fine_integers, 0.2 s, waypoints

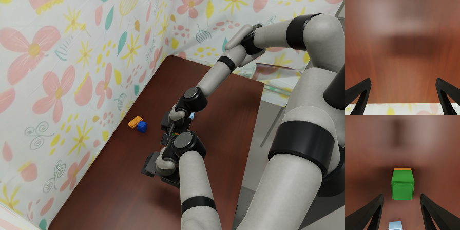R 372 -32 67, 0 1 -100, 100 9 1, 51. L 302 189 170, -1 1 -100, -100 -2 1, 89. Camera 155 460 930, 25 -53 -81, -91 -43 0
37214,-3175,6690,-21126,-23182,-182,5144,30172,18866,17020,-22463,21948,259,8915

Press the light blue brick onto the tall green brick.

37224,-7245,8131,-20992,-23380,-18,5282,30172,18866,17020,-22463,21948,259,8915
